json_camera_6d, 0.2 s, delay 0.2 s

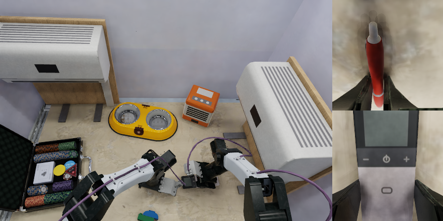R 154 317 925, -56 55 62, -11 -79 60, 55. L -98 325 907, -8 60 80, -26 76 -59, 11. Camera 939, 7 -60 -80
{"right": {"position": [0.154, 0.317, 0.925], "rotation": [-0.820, -0.269, -0.505, -0.112, -0.790, 0.603], "gripper": 0.055}, "left": {"position": [-0.098, 0.325, 0.907], "rotation": [0.961, 0.258, -0.097, -0.264, 0.760, -0.593], "gripper": 0.011}}

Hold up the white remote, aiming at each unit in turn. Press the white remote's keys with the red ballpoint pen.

{"right": {"position": [0.133, 0.284, 0.886], "rotation": [-0.770, -0.449, -0.452, 0.039, -0.741, 0.670], "gripper": 0.014}, "left": {"position": [-0.114, 0.287, 0.841], "rotation": [0.983, -0.062, -0.172, -0.024, 0.888, -0.459], "gripper": 0.000}}
